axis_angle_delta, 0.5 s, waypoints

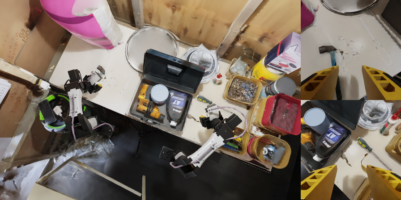R 298 -333 232, 43 39 -81, 67 -74 0, 57. L 258 367 120, 53 -30 -79, -50 -87 0, 45. Camera 57 -75 1419, 17 7 -98, 37 -93 0

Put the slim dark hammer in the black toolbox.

right position: 0.0 0.0 0.0; rotation: -0.97 0.14 -0.18 0.3; gripper: 5.8
left position: 0.0 4.8 -0.9; rotation: -0.11 0.12 0.99 9.9; gripper: 4.4
